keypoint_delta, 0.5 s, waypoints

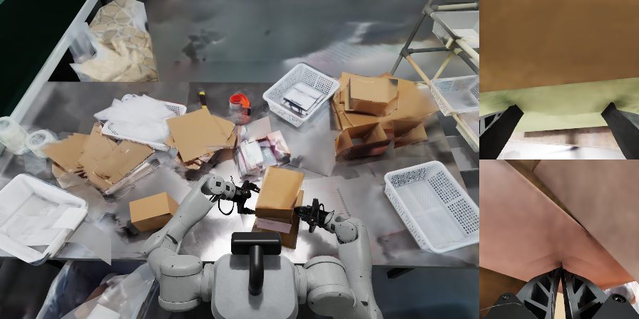R 227 1161 519, -72 44 53, 9 -70 71, 4. L 81 1164 552, 81 59 -2, -21 26 -94, 82. Camera 1281, -1 83 56, 100 1 0

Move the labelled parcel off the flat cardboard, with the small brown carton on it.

R463498499494495494493494494 L479497488504494500503494500
